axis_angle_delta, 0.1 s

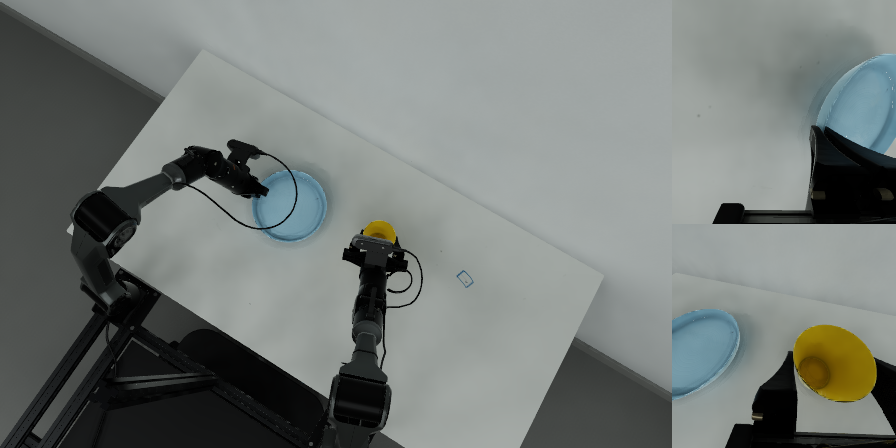R 422 -145 92, 78 27 -57, 33 -94 1, 71. L 380 174 49, 17 -32 -93, 9 -94 34, 3. Camera 129 -204 1347, 21 13 -97, 52 -86 0

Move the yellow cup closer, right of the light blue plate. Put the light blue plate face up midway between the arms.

right position: -0.5 0.0 0.0; rotation: 0.73 -0.13 0.67 0.6; gripper: 6.0
left position: -0.6 -0.3 0.0; rotation: -0.50 0.85 0.17 0.2; gripper: 0.0
